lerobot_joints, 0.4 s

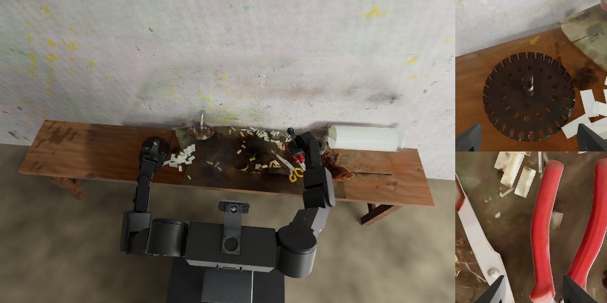R joints -51 25 30 -45 -38 29 81, 587 -304 66, 13 8 -99, 50 -87 0, 41. L joints 8 -32 9 103 17 -11 -60, 467 409 163, 79 15 -59, -6 -94 -33, 70. Camera -168 5 1327, 50 3 -87, 8 -100 1
{"right_j1.pos": -51.3, "right_j2.pos": 24.6, "right_j3.pos": 29.8, "right_j4.pos": -44.8, "right_j5.pos": -37.6, "right_j6.pos": 28.8, "right_j7.pos": 80.5, "right_grip.pos": 41, "left_j1.pos": 7.5, "left_j2.pos": -32.2, "left_j3.pos": 8.7, "left_j4.pos": 103.0, "left_j5.pos": 17.1, "left_j6.pos": -11.1, "left_j7.pos": -59.7, "left_grip.pos": 70}

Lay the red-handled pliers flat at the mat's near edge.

{"right_j1.pos": -51.9, "right_j2.pos": 24.2, "right_j3.pos": 30.6, "right_j4.pos": -42.3, "right_j5.pos": -36.8, "right_j6.pos": 29.8, "right_j7.pos": 78.8, "right_grip.pos": 42, "left_j1.pos": 7.5, "left_j2.pos": -32.2, "left_j3.pos": 8.7, "left_j4.pos": 103.0, "left_j5.pos": 17.1, "left_j6.pos": -11.1, "left_j7.pos": -59.7, "left_grip.pos": 70}
